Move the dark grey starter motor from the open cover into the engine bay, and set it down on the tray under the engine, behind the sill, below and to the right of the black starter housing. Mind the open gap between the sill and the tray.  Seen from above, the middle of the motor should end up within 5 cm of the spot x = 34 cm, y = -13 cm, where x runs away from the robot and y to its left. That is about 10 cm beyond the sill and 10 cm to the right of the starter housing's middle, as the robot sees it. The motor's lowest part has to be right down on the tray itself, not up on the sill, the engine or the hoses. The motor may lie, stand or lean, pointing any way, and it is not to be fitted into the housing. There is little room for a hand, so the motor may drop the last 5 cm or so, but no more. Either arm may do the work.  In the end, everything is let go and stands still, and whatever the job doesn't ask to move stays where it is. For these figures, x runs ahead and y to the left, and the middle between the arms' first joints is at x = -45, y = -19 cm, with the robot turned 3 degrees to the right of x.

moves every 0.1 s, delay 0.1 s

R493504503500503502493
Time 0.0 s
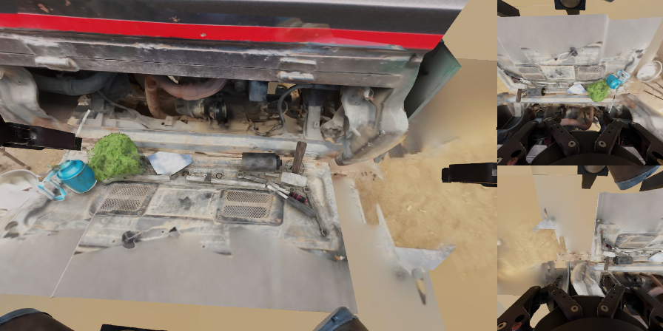C558 R597590302501588548400498506088 L416587318505587549400500509088

R486508507500506503493
R470518515500512507493
R456526522500518509490
R442535529500524513500
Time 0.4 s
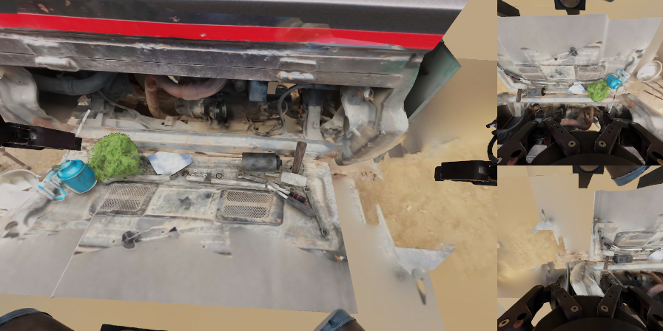C558 R594592304501588548401495511081 L416587318505587549400500509088

R432541533500528515500
R426545536501530516500
R423547537501532517500
R421548538501532517500
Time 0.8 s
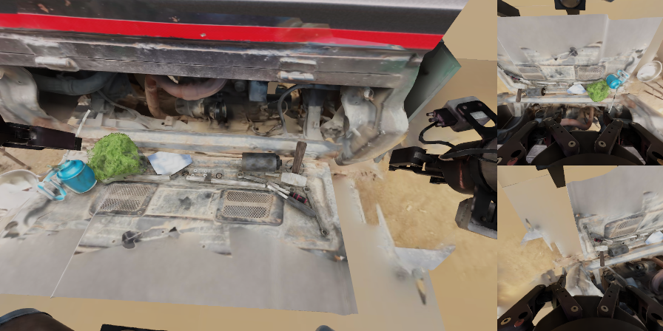C558 R579601312501588548407484532078 L416587318505587549400500509088

R421549538501533517500
R421550539501533517500
R421551539500533517500
R422552540500533517500
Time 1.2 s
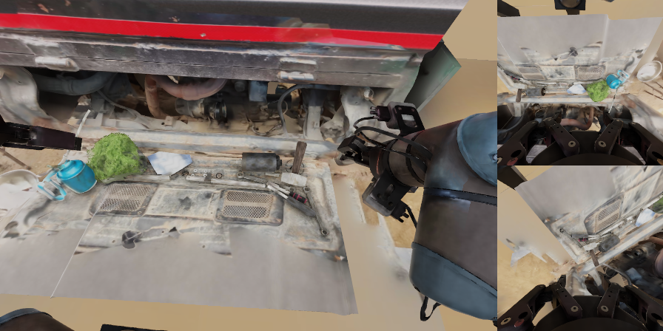C558 R561612321502588548422472556078 L416587318505587549400500509088

R423554540500533517500
R425556541501533517500
R427557541501533517500
R429558543501533517500
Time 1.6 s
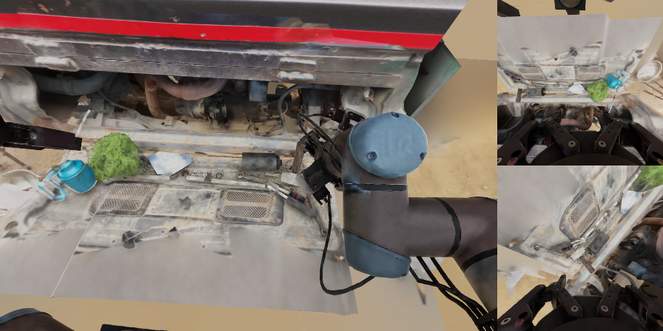C558 R543625331503588547445462574078 L416587318505587549400500509088

R432560543501533518500
R437563544501532517500
R442566544501532517500
R451565542501530516500
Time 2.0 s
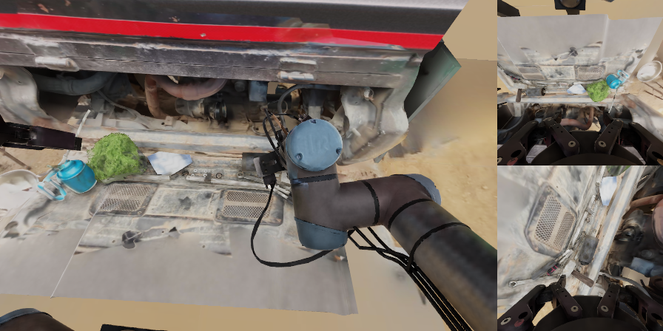C558 R527640342503588547473455585078 L416587318505587549400500509088

R460563540501528515500
R471556535500521511500
R480550530500515508500
R487540523500509505500
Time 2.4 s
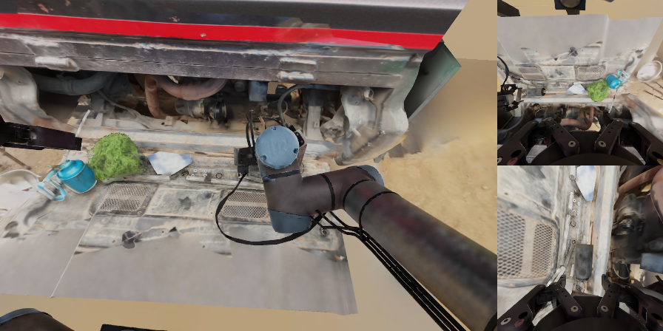C558 R517655351503588547499453588078 L416587318505587549400500509088

R492531518500505503500
R496521512
R498512508
R499506505
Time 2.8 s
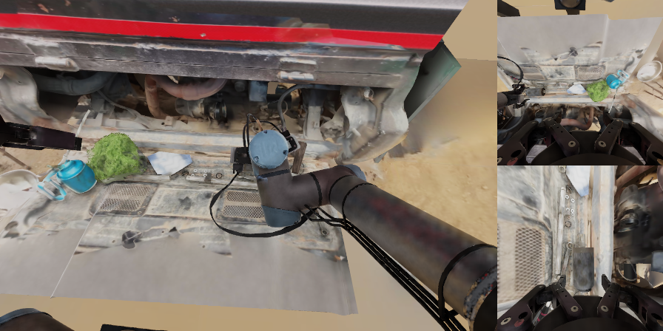C558 R514663356503588547505453588078 L416587318505587549400500509088

R499503503
R499501502
hold
hold
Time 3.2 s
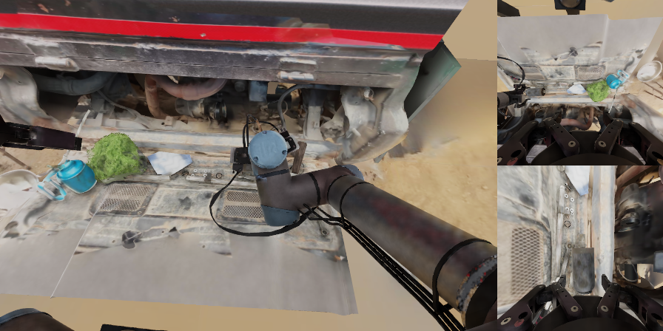C558 R514664357503588547506453588078 L416587318505587549400500509088

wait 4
R499505502
R498509504501499500500
R498518509
R498526513502498499500
R499531516
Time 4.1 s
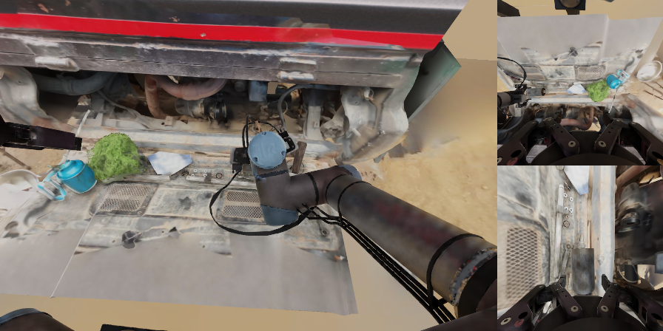C558 R514666358503588547506453588078 L416587318505587549400500509088

R500534518
R501532517
R501529516
R501525514
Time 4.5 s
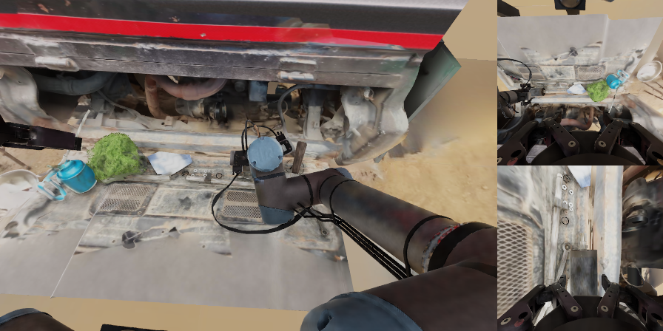C558 R513674362503588548504452587078 L416587318505587549400500509088

R501521512
R501517509
R501514508
R501510506
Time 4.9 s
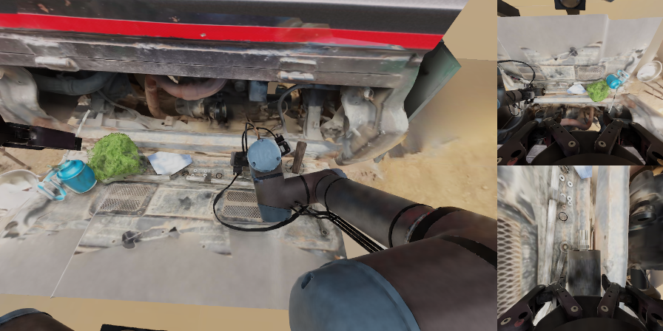C558 R513679365503587548504452587078 L416587318505587549400500509088

R501508504
R501505503
R501503502
R501502501500500500460
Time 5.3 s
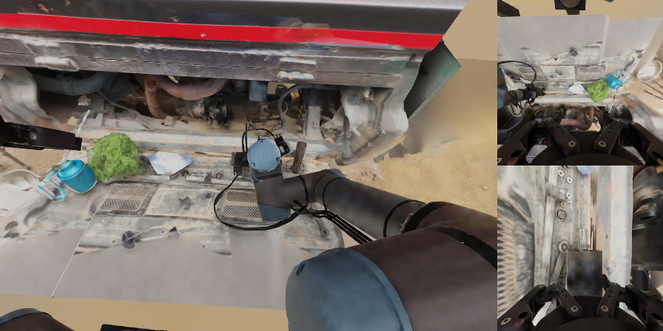C558 R513681366503587548504452587078 L416587318505587549400500509088

R501501501500500500460
R501501501500500500460
hold
R501501500500500500460
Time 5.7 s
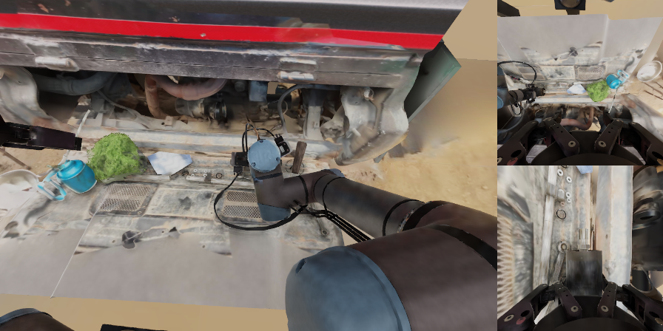C558 R513681366503587549504451587071 L416587318505587549400500509088

R501501500500500500460
R501501500500500500460
hold
hold
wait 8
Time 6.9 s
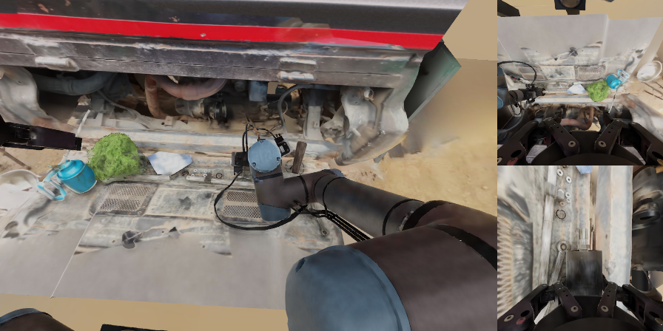C558 R513681366502587549504451587071 L416587318505587549400500509088

R501497499
R501494498
R499486497500499499490
R496477496501498498490
R489465497504494496490
R483453499507491494490
R477447501509489492490
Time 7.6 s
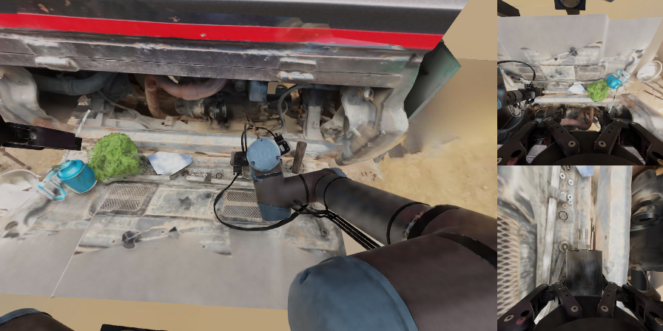C558 R513678365503587549502451587071 L416587318505587549400500509088

R472443502511487491490
R469444503511487491490
R468445504511487491490
R472453504509489493490
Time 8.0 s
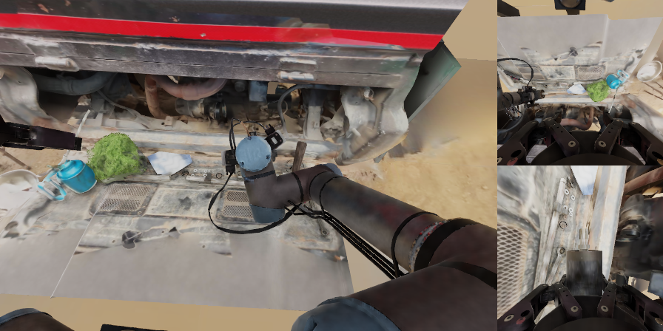C558 R507667365504584555489446583071 L416587318505587549400500509088

R477461504508491494490
R484472503506494496490
R490480503504496498490
R494486503503498499490
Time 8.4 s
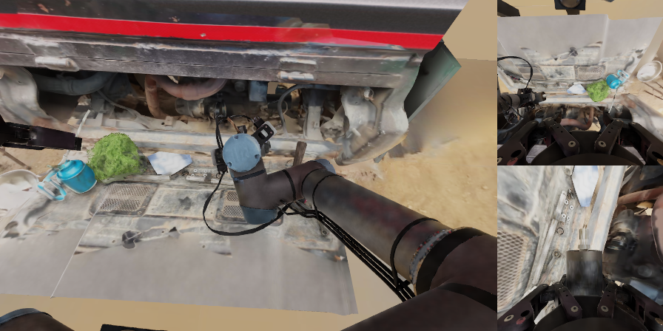C558 R502659366504580560480442579071 L416587318505587549400500509088

R496489503
R497490502
R498491502
R498491502
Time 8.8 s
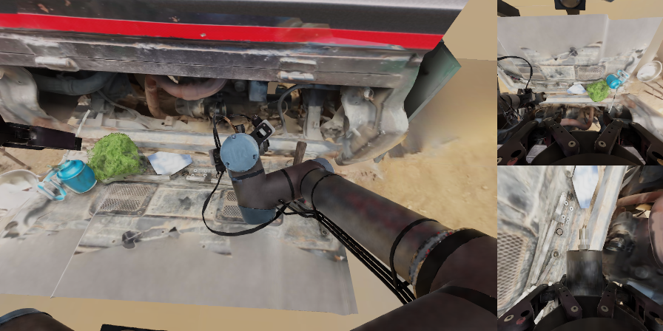C558 R501658366504580560478442578071 L416587318505587549400500509088

R498492502
R498492502
R498492502
R498492502
R499492502
R499492502
R499494502
R499496501
R499497501
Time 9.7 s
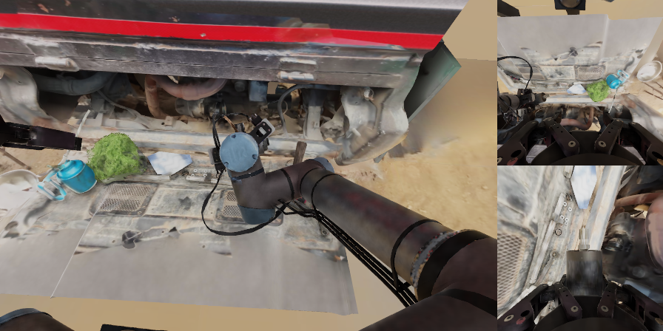C558 R500656366504579561478441578071 L416587318505587549400500509088

R500497501
R500498501
R500498500
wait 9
R498499505502499500490
R496498511503499499490
R491496521507498499490
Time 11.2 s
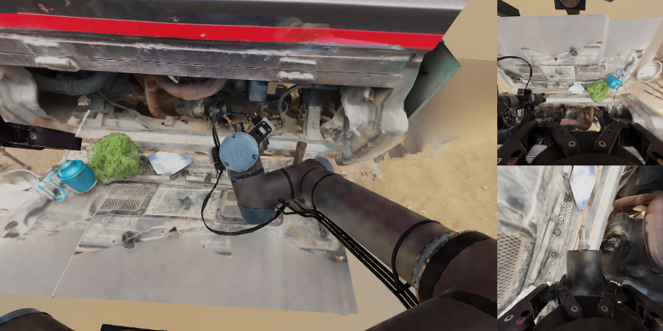C558 R500655366503578562478440577071 L416587318505587549400500509088

R488495530510497498490
R483492542514496497490
R480490550517495495490
R477488556520494494490
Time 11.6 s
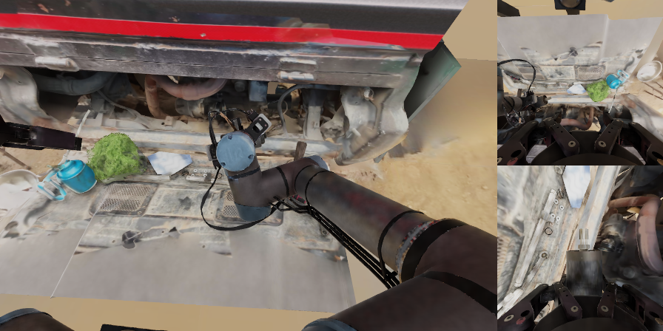C558 R498654373503573568475435572071 L416587318505587549400500509088

R475488560521493492490
R475489561521493490490
R475490561520492489490
R477495558518491486490
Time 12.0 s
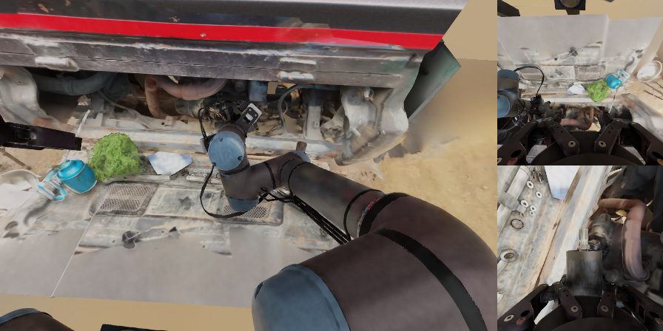C558 R492651387503561579467426558071 L416587318505587549400500509088

R479498556516489483490
R483506550513488479490
R486511546511486475490
R490518538507485472490
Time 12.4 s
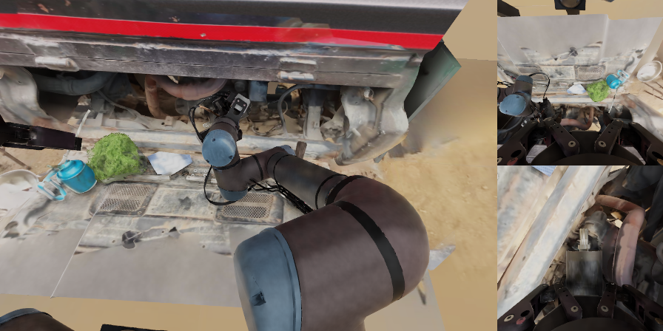C558 R487650400503549587453424544071 L416587318505587549400500509088

R493523532504485470490
R498527525500484469490
R502530520498484468490
R505532516495484469490
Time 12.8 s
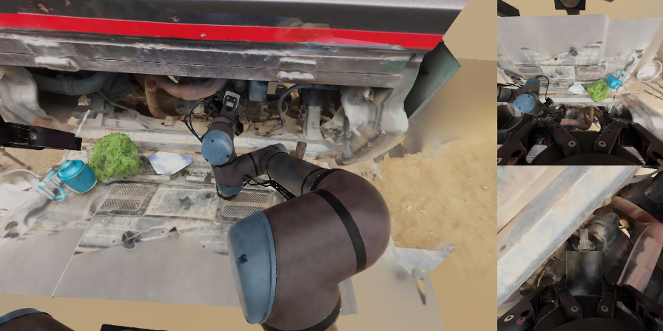C558 R485655408503544590430437534071 L416587318505587549400500509088

R507533513493483469490
R509534511490483470490
R510534509488482471490
R511534508485482473490
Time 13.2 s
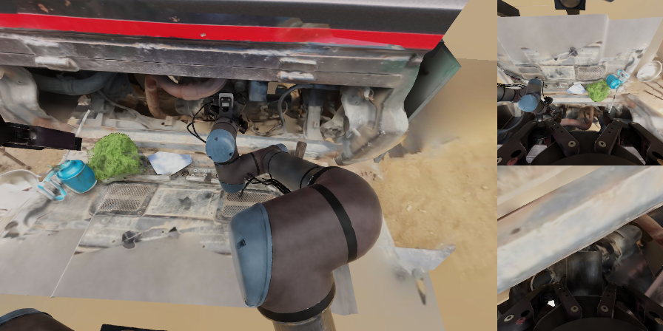C558 R487662411503548587413459526071 L416587318505587549400500509088

R512534506484481474490
R512533505482481475490
R512531504482480476490
R511527504481480477490
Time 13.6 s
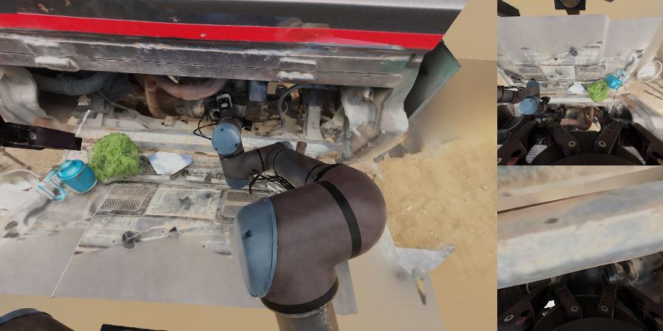C558 R489671413502559580403482515071 L416587318505587549400500509088

R510524503481479478490
R510523503481479479490
R509522502480478479490
R509520501480478480490
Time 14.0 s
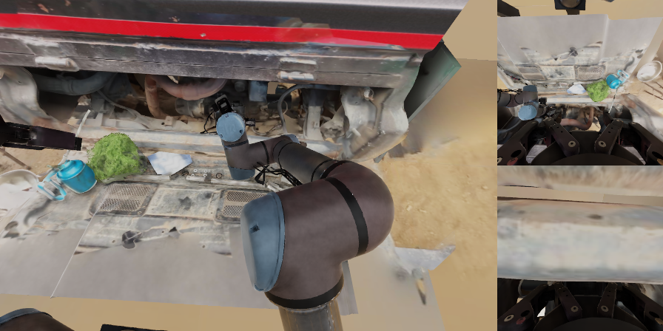C558 R492678413501571570400503499071 L416587318505587549400500509088

R508519501480477481490
R508518500480477482490
R507519500479476482490
R507520500479476483490
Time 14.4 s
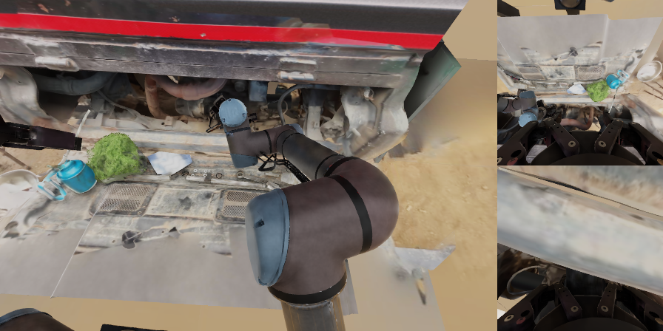C558 R494682413502582558404517479071 L416587318505587549400500509088

R507521499479476484490
R506518499481478486490
R505516499482480488490
R504513499485484491490
